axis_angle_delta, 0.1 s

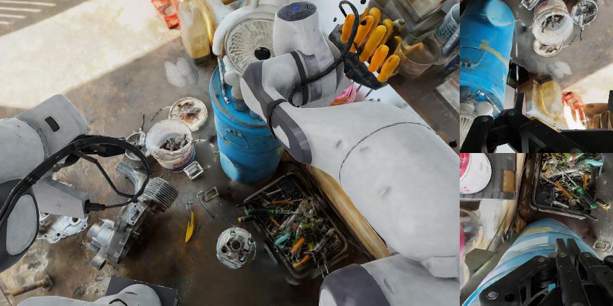R 573 -87 562, -7 -19 -98, -81 59 -5, 7. L 351 314 744, 49 0 -87, -3 100 -2, 88. Camera 162 1 1286, 36 9 -93, 20 -98 -1

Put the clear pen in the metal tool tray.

right position: 0.1 0.3 1.8; rotation: -0.06 0.12 -0.99 0.5; gripper: 0.0
